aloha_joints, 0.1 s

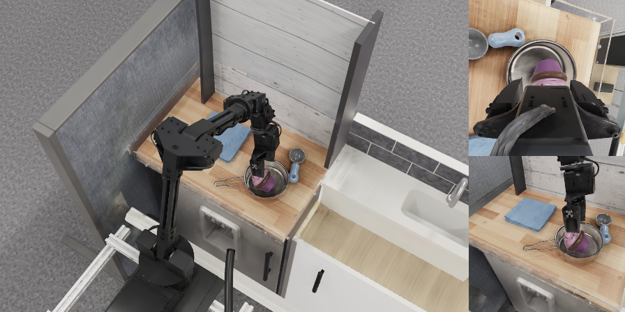R joints 1 17 16 -17 73 85, 289 -39 65, -26 -29 -92, -93 -16 32, 56. Camera -249 -329 1107, 43 29 -86, 55 -84 -1
[0.020, 0.300, 0.285, -0.296, 1.275, 1.489, 0.99]

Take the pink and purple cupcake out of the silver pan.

[0.020, 0.300, 0.287, -0.297, 1.275, 1.491, 1.00]
